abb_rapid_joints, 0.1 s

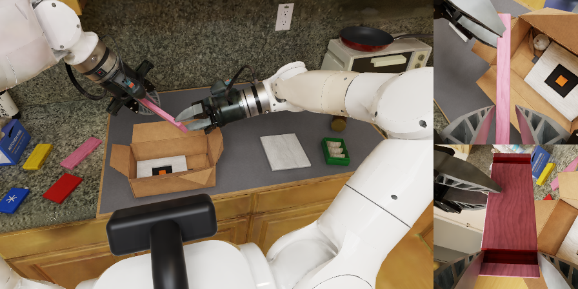R joints 62 -50 -80 -95 144 37 61, 420 -51 289, 8 95 -29, 43 -29 -85, 52. L joints -67 -75 63 -79 -73 -36 -60, 472 15 316, 20 -47 -86, -51 69 -50, 21. Camera -118 -31 735, 71 -14 -69, -19 -98 0
T_ROB_R: MoveAbsJ [61.7,-49.8,-79.8,-95.4,144.2,37.3,60.8], vmax, fine, tool0;
T_ROB_R: g_MoveTo 52.1;
T_ROB_L: MoveAbsJ [-67.4,-75.3,63.4,-78.5,-73.0,-36.3,-59.7], vmax, fine, tool0;
T_ROB_L: g_MoveTo 20.9;

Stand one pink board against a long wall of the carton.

T_ROB_R: g_MoveTo 10.8;
T_ROB_L: MoveAbsJ [-67.2,-75.4,63.4,-78.2,-73.1,-36.3,-59.8], vmax, fine, tool0;
T_ROB_L: g_MoveTo 0.0;
